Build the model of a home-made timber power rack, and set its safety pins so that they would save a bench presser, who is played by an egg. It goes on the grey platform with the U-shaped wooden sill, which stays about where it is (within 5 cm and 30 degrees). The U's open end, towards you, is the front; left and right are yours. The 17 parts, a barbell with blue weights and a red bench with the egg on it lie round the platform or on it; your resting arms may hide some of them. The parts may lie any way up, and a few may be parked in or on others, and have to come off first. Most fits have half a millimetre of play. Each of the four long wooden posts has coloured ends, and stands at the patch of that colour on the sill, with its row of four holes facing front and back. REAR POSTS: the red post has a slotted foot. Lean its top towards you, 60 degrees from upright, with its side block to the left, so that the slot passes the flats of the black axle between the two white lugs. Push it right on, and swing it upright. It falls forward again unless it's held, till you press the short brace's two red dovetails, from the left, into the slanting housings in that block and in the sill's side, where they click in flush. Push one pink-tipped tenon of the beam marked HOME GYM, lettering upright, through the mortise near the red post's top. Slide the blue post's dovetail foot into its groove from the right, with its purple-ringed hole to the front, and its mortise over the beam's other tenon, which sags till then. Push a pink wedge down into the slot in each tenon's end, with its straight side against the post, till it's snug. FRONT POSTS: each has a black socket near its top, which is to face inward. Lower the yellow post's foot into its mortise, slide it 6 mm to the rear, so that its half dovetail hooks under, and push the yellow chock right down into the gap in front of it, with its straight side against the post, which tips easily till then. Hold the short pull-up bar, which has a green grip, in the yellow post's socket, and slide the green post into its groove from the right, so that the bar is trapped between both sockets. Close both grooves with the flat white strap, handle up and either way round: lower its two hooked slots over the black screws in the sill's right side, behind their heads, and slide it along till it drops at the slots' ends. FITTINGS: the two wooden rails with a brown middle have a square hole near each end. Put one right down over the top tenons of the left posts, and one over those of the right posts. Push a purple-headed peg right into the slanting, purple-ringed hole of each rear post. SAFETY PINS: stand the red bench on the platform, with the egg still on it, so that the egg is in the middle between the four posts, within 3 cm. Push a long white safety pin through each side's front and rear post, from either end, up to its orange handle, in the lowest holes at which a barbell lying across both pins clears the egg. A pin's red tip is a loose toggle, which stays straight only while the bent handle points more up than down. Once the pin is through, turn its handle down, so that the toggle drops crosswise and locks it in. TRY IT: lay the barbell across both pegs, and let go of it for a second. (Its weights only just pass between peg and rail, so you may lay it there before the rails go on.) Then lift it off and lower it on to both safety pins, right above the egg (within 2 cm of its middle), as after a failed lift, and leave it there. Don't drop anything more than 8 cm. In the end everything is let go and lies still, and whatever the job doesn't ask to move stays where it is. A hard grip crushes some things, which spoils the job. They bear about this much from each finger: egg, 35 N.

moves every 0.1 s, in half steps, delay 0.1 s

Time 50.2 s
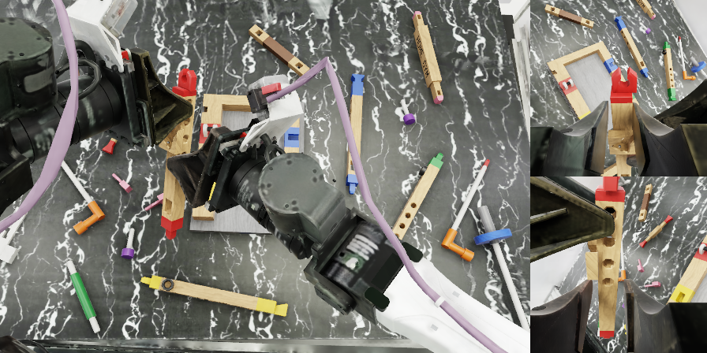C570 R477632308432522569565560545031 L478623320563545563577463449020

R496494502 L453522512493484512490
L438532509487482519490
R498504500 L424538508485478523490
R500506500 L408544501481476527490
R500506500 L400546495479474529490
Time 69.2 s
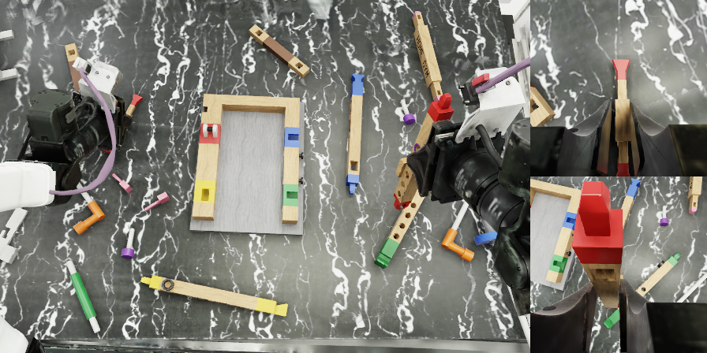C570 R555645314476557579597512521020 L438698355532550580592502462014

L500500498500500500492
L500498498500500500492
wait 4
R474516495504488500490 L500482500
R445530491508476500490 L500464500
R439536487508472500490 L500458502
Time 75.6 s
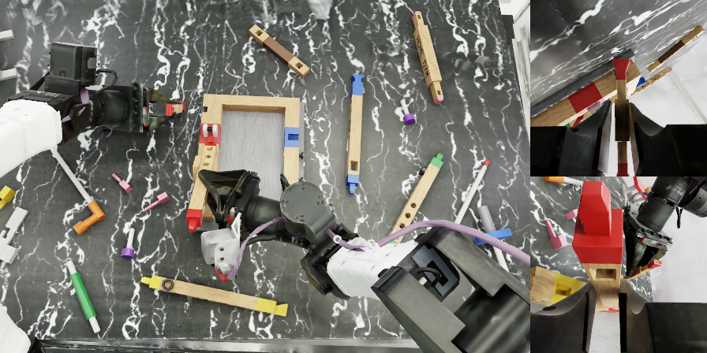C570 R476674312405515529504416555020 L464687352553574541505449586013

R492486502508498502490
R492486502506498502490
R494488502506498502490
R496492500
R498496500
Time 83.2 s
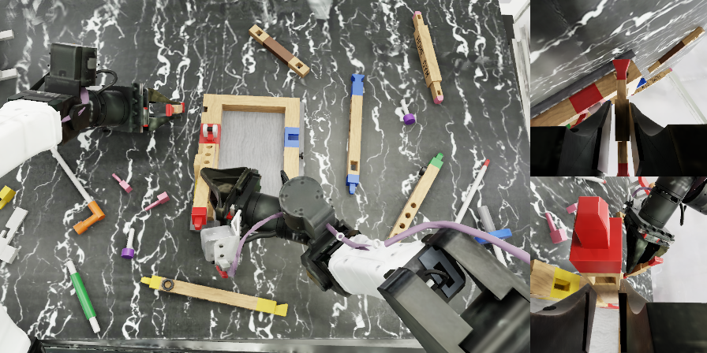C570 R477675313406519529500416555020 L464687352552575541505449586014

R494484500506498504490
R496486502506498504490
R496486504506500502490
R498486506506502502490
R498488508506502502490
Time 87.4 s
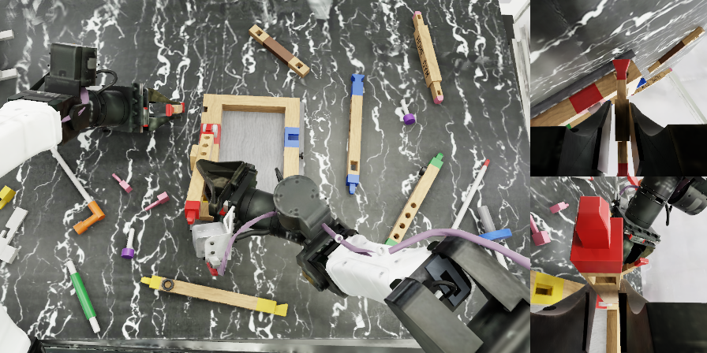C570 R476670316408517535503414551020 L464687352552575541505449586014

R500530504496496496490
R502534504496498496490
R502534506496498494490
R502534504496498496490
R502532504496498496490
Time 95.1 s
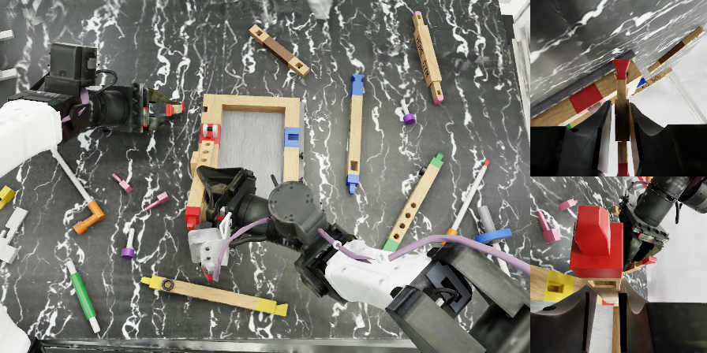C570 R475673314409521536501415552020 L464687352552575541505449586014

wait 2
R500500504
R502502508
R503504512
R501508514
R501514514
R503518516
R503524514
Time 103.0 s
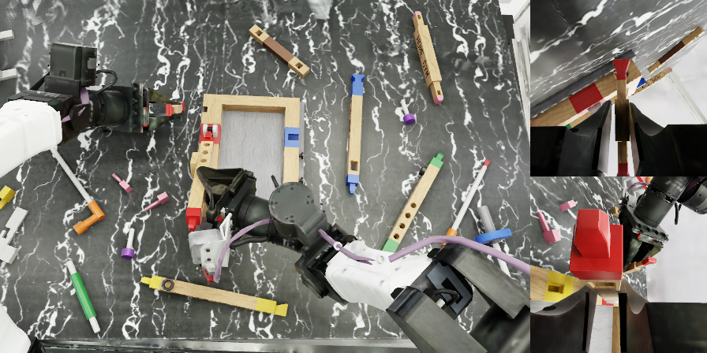C570 R476672314409521536501415552020 L464687352552575541505449586014

hold
R496502498
R496502498
R498502498
hold
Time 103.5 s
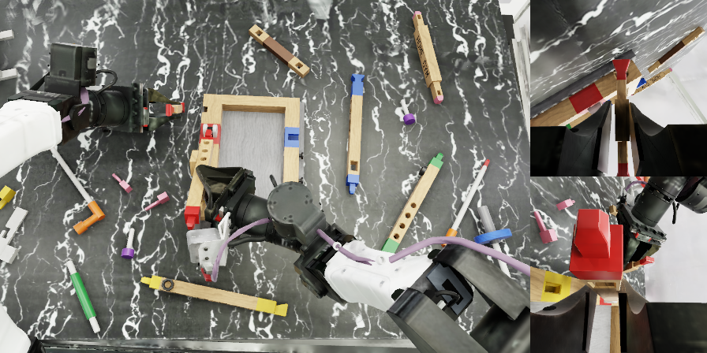C570 R475672314409521536501414552020 L464687352552575541505449586014

hold
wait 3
R502502506
R503504510
R503506514
R501508514
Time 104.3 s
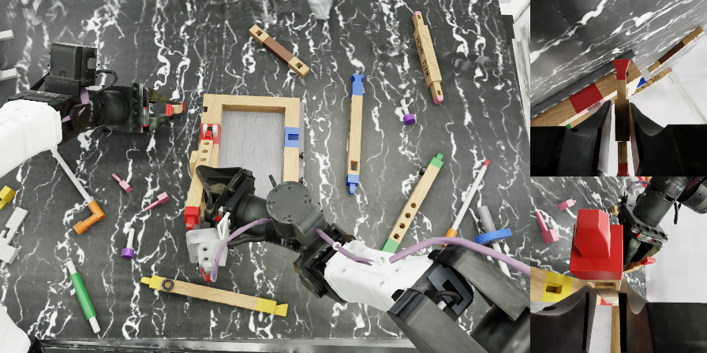C570 R475671314409521537501414552020 L464687352552575541505449586014

R501514516
R503522516
R503526512
R500530508
R502530506496498498490
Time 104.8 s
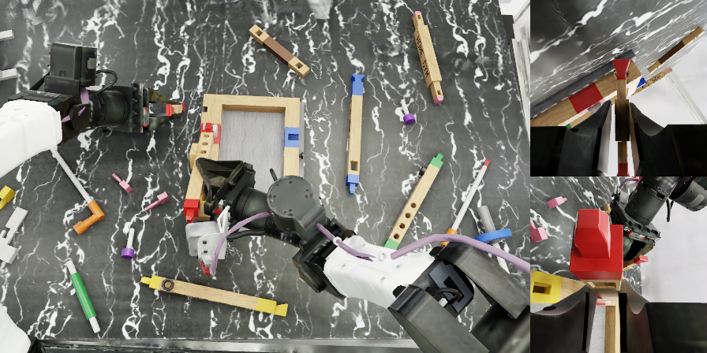C570 R475671316410520538502414551020 L464687352552575541505449586014

R502530508496500498490
R504528508
R504526508
R504526506
R504524506
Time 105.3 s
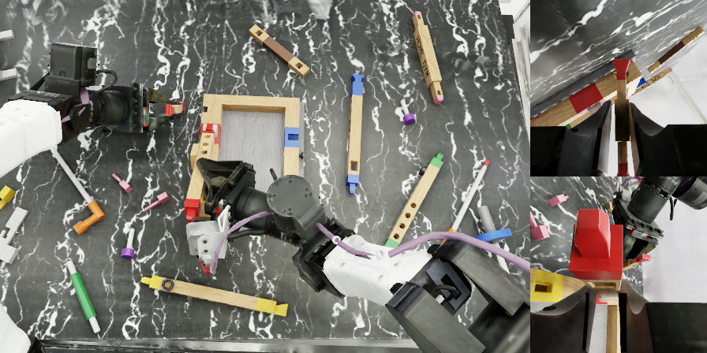C570 R475671316410521538502414551020 L464687352552575541505449586014

R502524506
R504524506
R504520504
R504516502494500496490
R504516500494500496490
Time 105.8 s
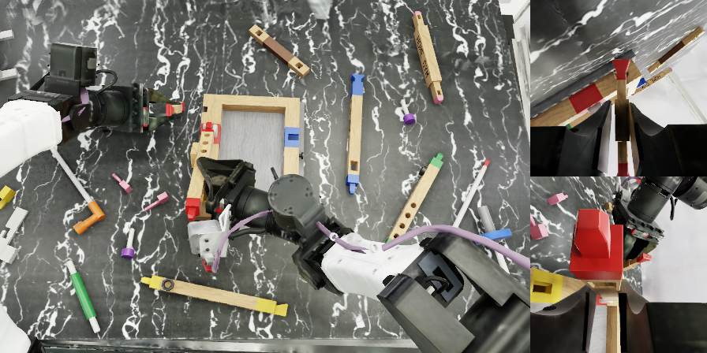C570 R475672317409519537502413550020 L464687352552575541505449586014

R504516498494500496490
R502516498494500496490
R502516498494500496490
R502516498494500496490
R502516498494500496490
R504516496494500496490
R504516496494500496490
R504516496494500496490
R502508494
R499502490496500498490
R499500480
R497498472
R497498472
R498498468494498498490
R500496464494498498490
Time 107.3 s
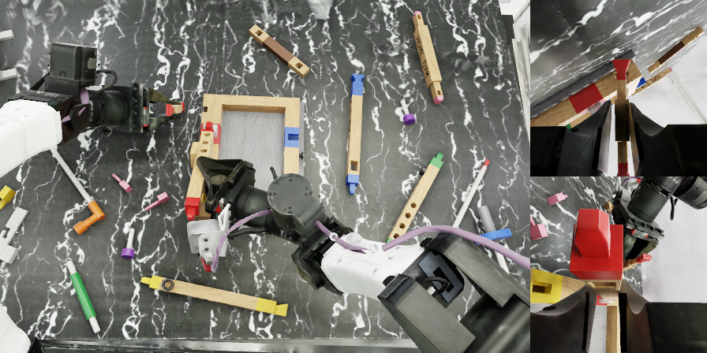C570 R475672317410520538502414550020 L464687352552575541505449586014

R500494460494498498490
R500494462494498500490
R500492468
R501472482504500506490
R503476486504500506490
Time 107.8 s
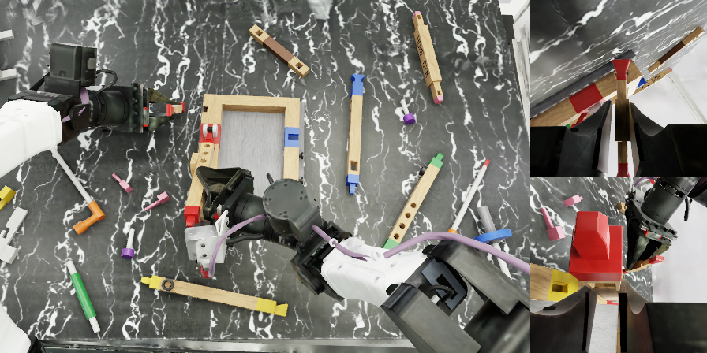C570 R475675314410525536499416555020 L464687352552575541505449586014

R504478492506500506490
R504478494506500506490
R504478492506498506490
R501478490506498506490
R501478490506498506490
R501478490506498506490
R501478490506498506490
R501478490506498506490
R500478492506498506490
R498480494504498506490
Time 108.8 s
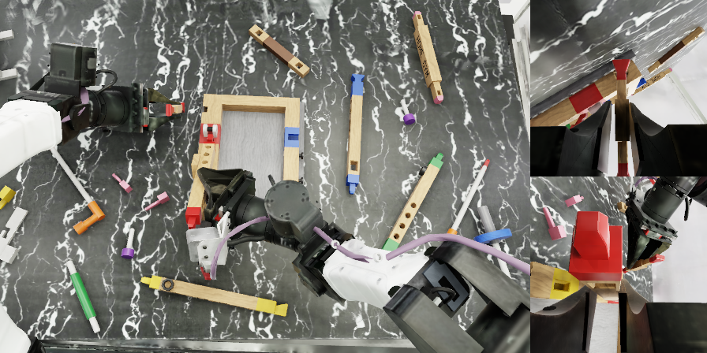C570 R476675313410525536499416555020 L464687352552575541505449586014

R494480498506498506490
R494480498506498506490
R494480500506498506490
R494480502504498506490
R494480502504498504490
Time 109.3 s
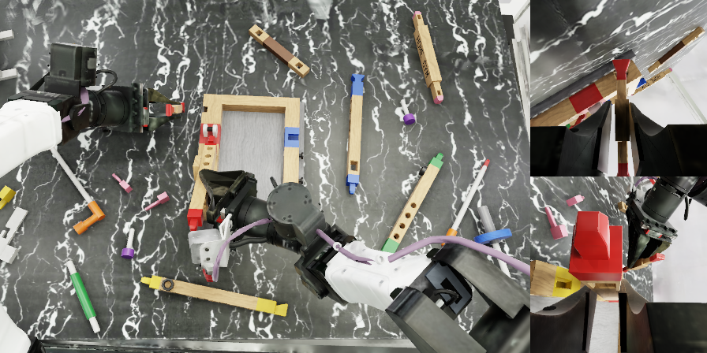C570 R476675313410524536499416555020 L464687352552575541505449586014

R494482502504500504490
R494482502506500504490
R496488504
R498492504
R498496504
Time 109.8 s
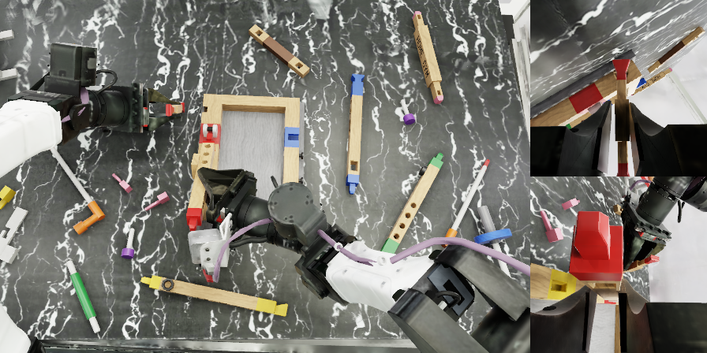C570 R476673313409522536501415553020 L464687352552575541505449586014

R498498504
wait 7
R496498502
R492498500
R494498500
R496502500
R500506500
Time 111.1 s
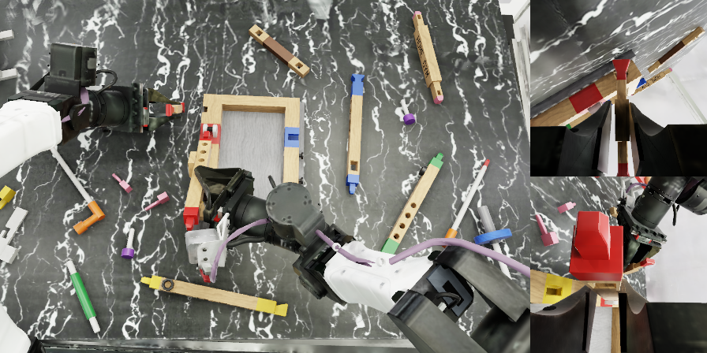C570 R475671313409521536501415552020 L464687352552575541505449586014

R502506502
R502506500
R502506500
R500506500
R500506500
R500506500
R500506500
R500506500
R500506500
R500506500
R502504504
R502504506
R505506510
R505510510
R505516510
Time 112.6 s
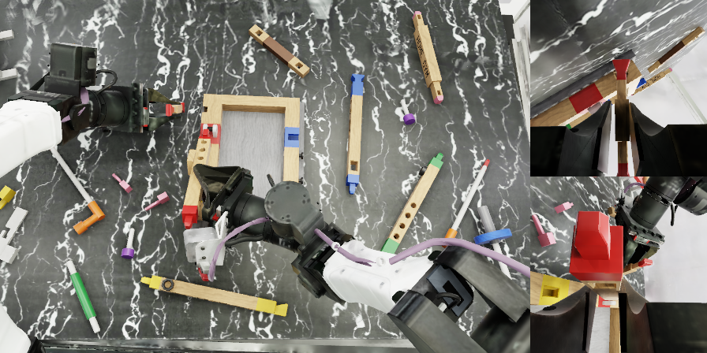C570 R474671314409521537502414552020 L464687352552575541505449586014

R505520512
R507520514
R505514514
R503508510
R502504506
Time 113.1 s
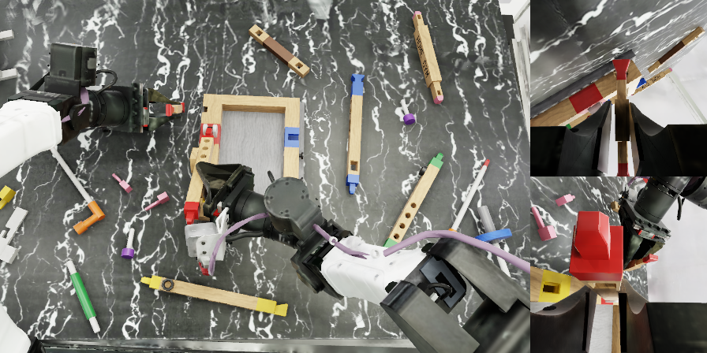C570 R475674316410523537501415553020 L464687352552575541505449586014

R504504506500498502490
R506508508500500500490
R506506508
R506506506
R506506506
R506506506
R506506506
R506506506
R506506506
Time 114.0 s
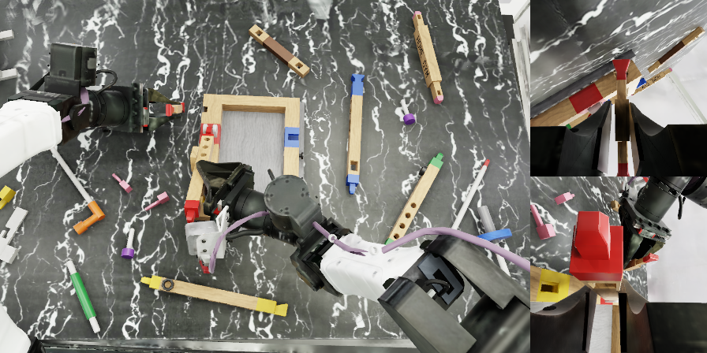C570 R475674317410522537500415552020 L464687352552575541505449586014

R504506504
R504504502
R504504502
R504504502
R504504502
R504504500
R502504500
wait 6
R502506504
R505510510
R505510512
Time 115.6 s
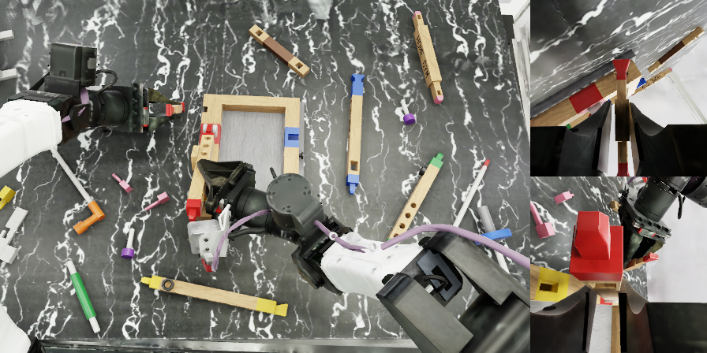C570 R475674317410522537501415552020 L464687352552575541505449586014

R505512516498502498490
R505514518
R505512516
R505510512
R504508508
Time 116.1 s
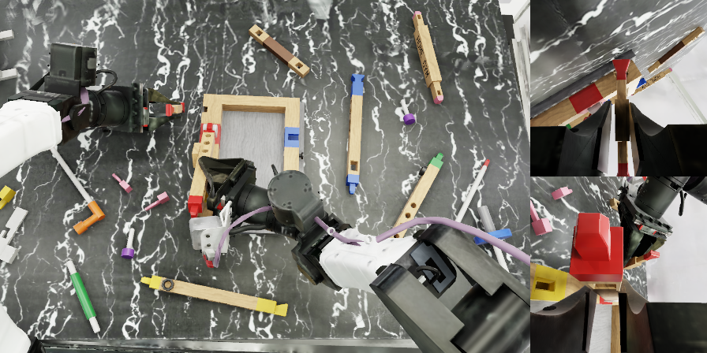C570 R476675319410521537501414552020 L464687352552575541505449586014

R504508508
R504508508
R504508506
R502506506
R502506506
R502506506
R502506506
R502506504
R504506504
R504506504
R504506504
R504506504
R505496512484504499490
R505486518472504501490
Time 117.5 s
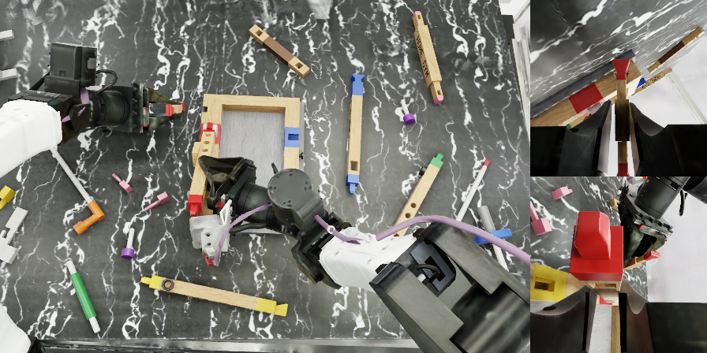C570 R476675319409521536501415552020 L464687352552575541505449586014

R505476524458504500490
R509474528450506501490
R510474532448506499490
R512478531450506499490
R512480531450506499490
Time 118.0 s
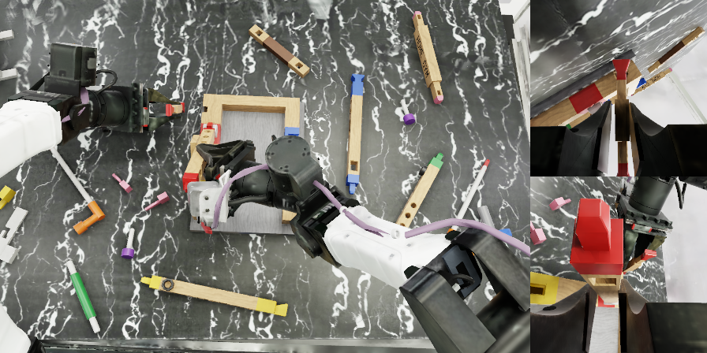C570 R475670324409528529502432573020 L464687352552575541505449586014

R512484531452506498490
R510486534452506498490
R510488532452504498490
R512492533452504498490
R512494533454502498490
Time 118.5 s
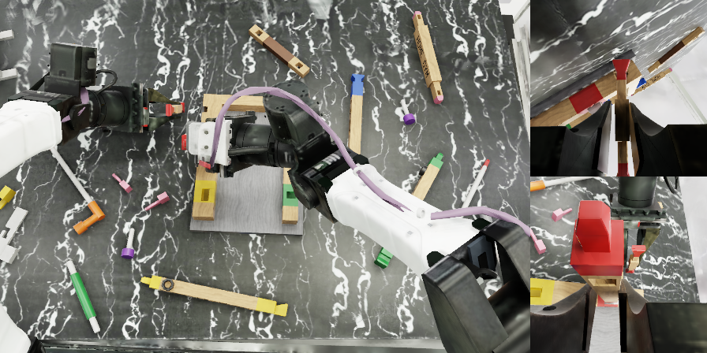C570 R475665330408535520503456590020 L464687352552575541505449586014

R512496533454502498490 L510500501
R510498534454502498490 L520500503
R510500532456502498490 L526498503
R509504528462502498490 L530498504
R509506522468502498490 L528498507
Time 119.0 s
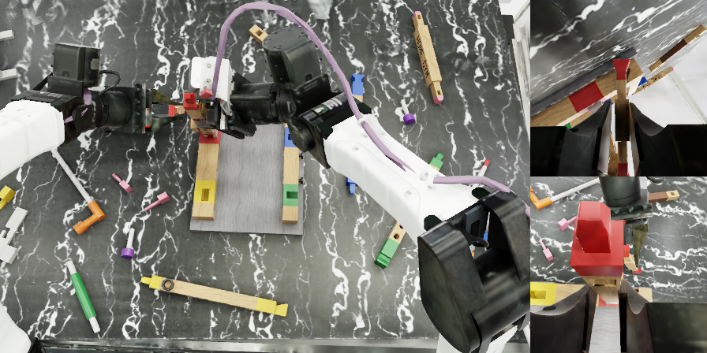C570 R476662338408538509504486599020 L467687350553575540506450586014

R509508512478502497490 L519498511
R508510510482502497490 L515498513
R508510510482500497490 L515498515
R509508514478500499490 L519498515
R509508514476500499490 L523498515
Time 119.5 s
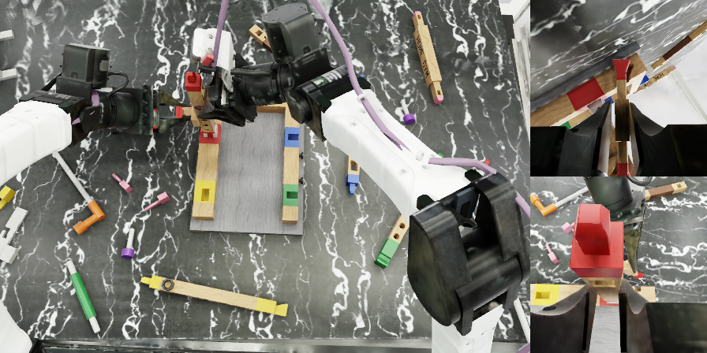C570 R476662341408539506504496600020 L468686350553575540505450587014

R508510510480500499490 L521500515
R506510504488500497490 L515502515
R506510498494500496490 L509504514
R506510496 L505504514
R506510496 L505504514
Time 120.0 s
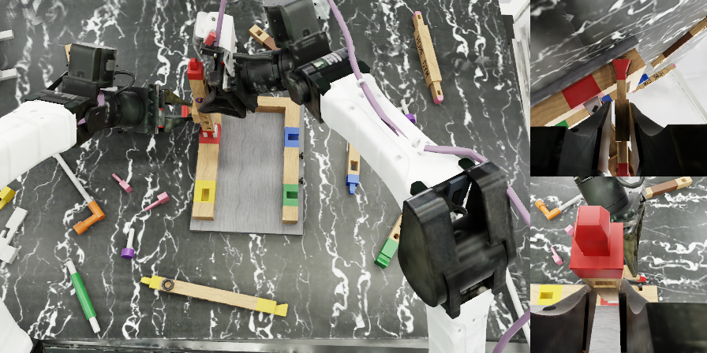C570 R476662343408539503505503600020 L470686351553575540505450586014

R506510496 L505504512
R506510496 L504506508
R504510496 L502506502
R504510496
R504510496
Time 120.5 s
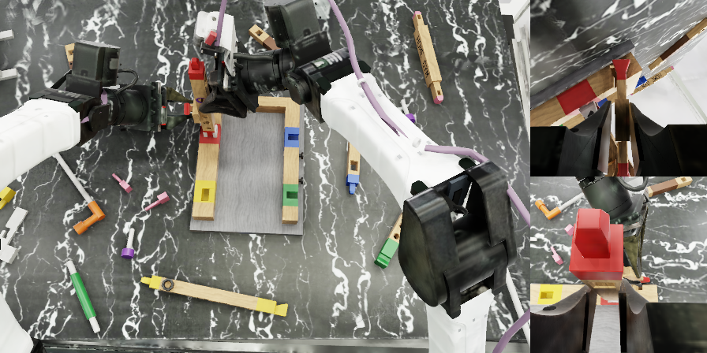C570 R477662343408539503505504600020 L471687352552575541505449586014

R504508496
R502510496
R502510496
R502508496
R502508496
R502508496
R502508498
R502508496
R502508496 L504498498498502500490
R502508498 L508498496
R502508496 L512500493498504500490
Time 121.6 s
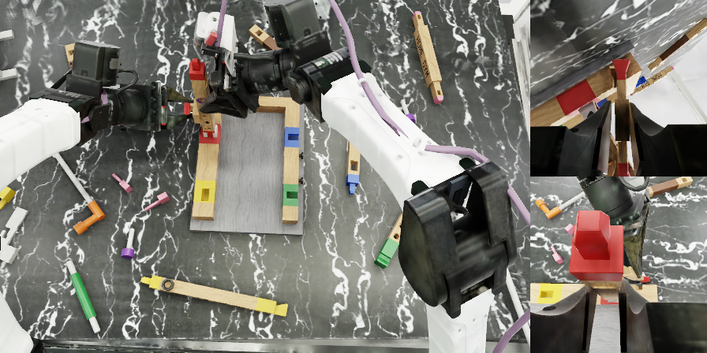C570 R477662343408539503504503600020 L471686353552574542505448585014

R502508498 L515504487498506500490
R502508498 L513506485496506500490
R502508498 L511504487
R502508498 L507506490
R502508496 L507504490
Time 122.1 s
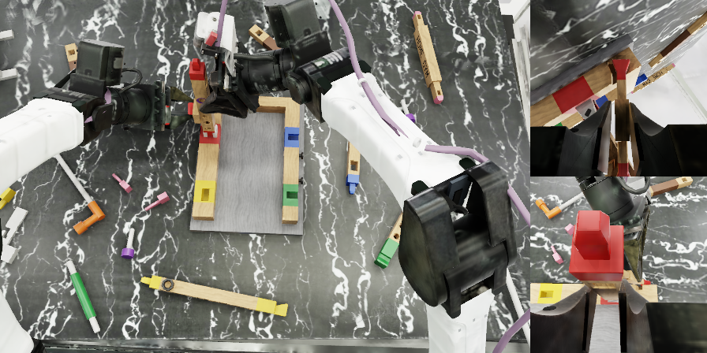C570 R477662343408539503504503600020 L473686352553574541506448585014

R502508498 L507506490
R502508498 L507506490
R502508498 L507506490
R502508498 L510506492498500500490
R502508498 L511504489
R502508498 L515502489498502498490
R502508498 L515502489
R502508498 L515502489
R502508496 L513502489
R502508496 L513502489
R500508496 L513502489
R500508496 L513502489
R500508498 L513502489
R500508498 L513500489
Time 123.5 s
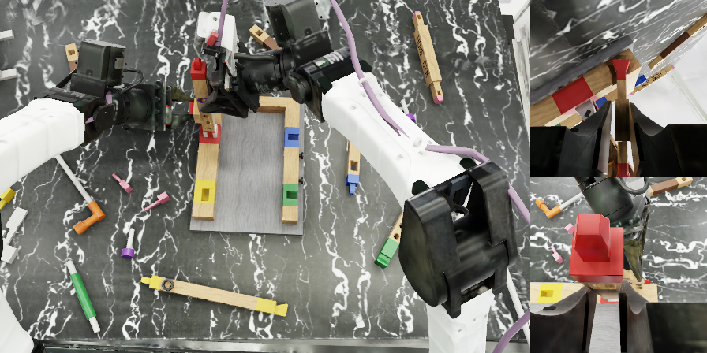C570 R477662343408539503504503600020 L473686352552575542505449586014

R500508498 L513500489
R500508498 L513502489
R500508498 L513500489
R500508498 L513500489
R500508498 L513500489
R500508498 L508500494
R500508498 L500498498
R500508498 L494498500498504500490
R500508498 L488498503
R500506498 L492500498
R500508498 L496502494
R500506498 L500502494
R500506498 L502502494
R500506498 L502502492
R500506498 L503504490
R500506498 L503504488
R500506498 L503504488
R500506498 L505506486
R500506498 L505506484
R500506498 L507504486
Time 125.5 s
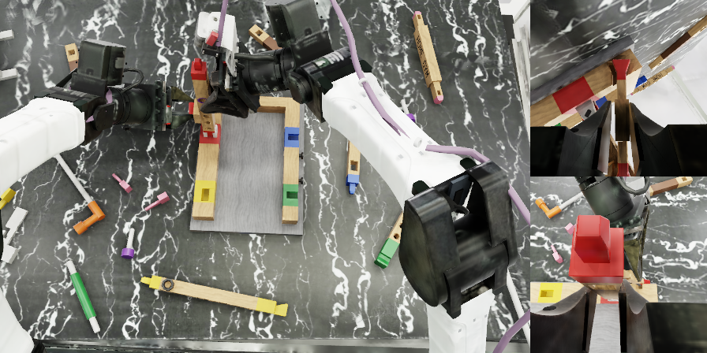C570 R477662343408539503504503600020 L473686352552575541505449586014

R500506498 L507500490500506498490
R500506498 L511500489500506498490
R500506498 L515498487500506496490
R500506498 L515498487500506496490
R500506498 L515498487500506496490
R500506498 L515498487500506496490
R500506498 L515498487500506496490
R500506498 L515498487500506496490
R500506498 L515498487500506496490
R500506498 L515498487500506496490
R500506498 L515498487500506496490
R500506498 L515498487500506496490
R500506498 L515498487500506496490
R500506498 L515498487500506496490
R500506498 L515498487500506496490
R500506498 L515498487500506496490
R500506498 L508498492
R500506498 L502498498500504498490
R500506498 L496498500
R500506498 L488498503
R500506498 L492500498
R500506498 L496500494
R500506498 L500500494
R500506498 L504502492498504500490
R500506498 L503502490
R500506498 L503502490
R500506498 L503502488
R500506498 L505502486
R500506498 L505502484
R500506498 L505504484
R500506498 L507502486498504498490
R500506498 L509500490
R500506498 L513498487498506498490
R500506498 L517498487500506496490
R500506498 L517498487500506496490
R500506498 L517498487500506496490
R500506498 L517498487500506496490
R500506498 L515498487500506496490
R500506498 L517498487500506496490
R500506498 L517498487500506496490
R500506498 L515498487500506496490
R500506498 L515498487500506496490
R500506498 L515498487500506496490
R500506498 L517498487500506496490
R500506498 L517498487500506496490
R500506498 L517498487500506496490
R500506498 L517498487500506496490
R500506498 L510498492
R500506498 L502498496500504498490
R500506498 L496498500
R500506498 L488498503
R500506498 L492500498
R500506498 L496500494
R500506498 L500502492
R500506498 L504502492
R500506498 L503502490
R500506498 L503502490
R500506498 L505502488
R500506498 L505504486
R500506498 L505504484
R500506498 L505504482
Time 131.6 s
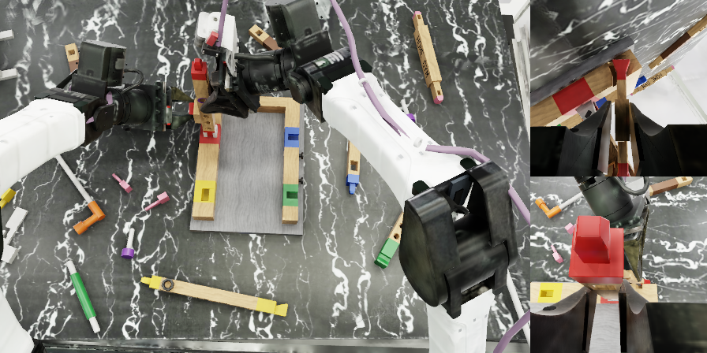C570 R477662343408539503504503600020 L473686352552575542505449586014

R500506498 L507500486498506498490
R500506498 L509498488498506498490
R500506498 L513496487496506498490
R500506498 L517494487496506496490
R500506498 L517494487496506498490
R500506498 L515494487498508498490
R500506498 L517494487498508498490
R500506498 L517494487498508498490
R500506498 L515494487496506496490
R500506498 L515494487496506496490
R500506498 L515494487496506498490
R500506498 L517494487498508498490
R500506498 L515494487498508498490
R500506498 L515494487498506496490
R500506498 L515494487498506496490
R500506498 L515494487498506496490
R500506498 L515494487498508498490
R500506498 L506496492498504498490
R500506498 L496496498500502498490
R500506498 L494496498
R500506498 L488496497
R500506498 L480498495498502498490
R500506498 L476498493
R500506498 L474498493
R500506498 L474498493
R500506498 L474498493
